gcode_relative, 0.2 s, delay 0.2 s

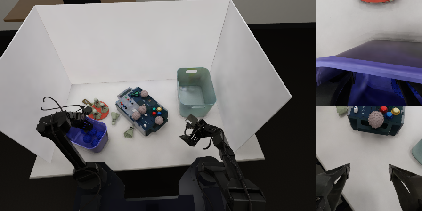R 198 -192 200, 39 51 -77, 79 -61 0, 70. L 319 441 64, 10 22 -97, -40 -88 -25, 63. Camera -186 -22 1054, 55 -3 -83, -6 -100 0

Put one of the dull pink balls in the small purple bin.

T1 G91 G1 X0.0 Y0.0 Z0.0 A0.0 B0.0 C0.0 S70.0
T2 G91 G1 X-2.4 Y-13.4 Z38.9 A0.0 B-0.2 C0.1 S63.4
